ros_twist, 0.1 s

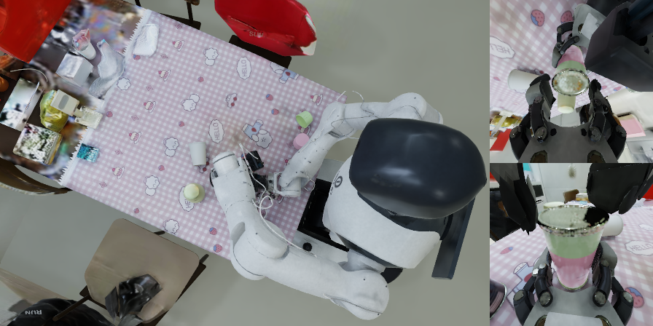R 441 80 65, 94 34 0, 34 -94 0, 74. L 431 74 135, 0 0 -100, -73 68 0, 66. Camera 328 175 1388, 6 -14 -99, -92 -38 -1

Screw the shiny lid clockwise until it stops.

right_twist: {linear: {x: 0.000, y: 0.000, z: 0.000}, angular: {x: 0.00, y: 0.00, z: 0.00}}
right_gripper: {position: 0.033}
left_twist: {linear: {x: 0.007, y: 0.003, z: -0.004}, angular: {x: 0.00, y: 0.00, z: 0.00}}
left_gripper: {position: 0.028}
